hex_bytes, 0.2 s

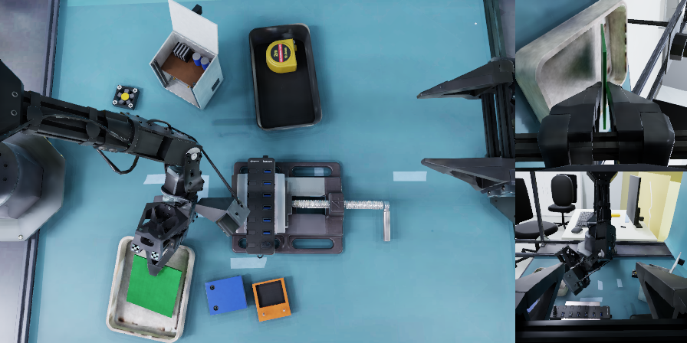R 184 484 155, -100 -3 0, 0 -3 100, 70. L -187 742 8, -28 53 -80, -19 -85 -50, 3. Camera 806, -3 98 22, 100 3 0

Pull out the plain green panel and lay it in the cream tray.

8008008008008008000187F98047F980F8057EFB57
